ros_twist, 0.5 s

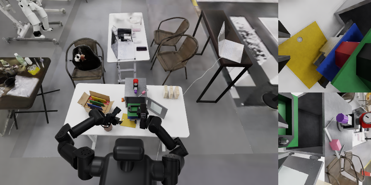R 510 -62 208, 84 7 -55, 8 -100 0, 44. L 441 137 64, 32 -44 -84, -69 -71 11, 33. Camera -106 -48 1380, 56 2 -83, 6 -100 2

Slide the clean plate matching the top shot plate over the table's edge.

right_twist: {linear: {x: -0.009, y: 0.001, z: 0.015}, angular: {x: 0.00, y: 0.00, z: 0.00}}
right_gripper: {position: 0.045}
left_twist: {linear: {x: 0.033, y: -0.045, z: -0.023}, angular: {x: 0.00, y: 0.14, z: -0.33}}
left_gripper: {position: 0.032}
